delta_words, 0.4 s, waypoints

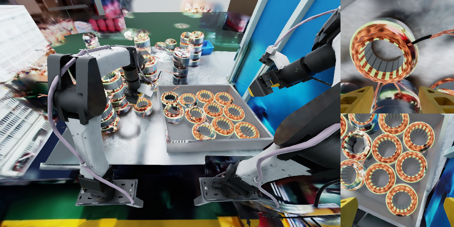R 337 283 359, -22 88 42, 90 1 44, 94. L -167 449 472, -3 100 8, -26 7 -96, 47. Camera 567, 1 77 64, 100 -1 0

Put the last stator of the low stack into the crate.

R right 0 tipaway 0 open 1 L left 1 down 31 near 13 tipnear 6 tipright 2 open 1
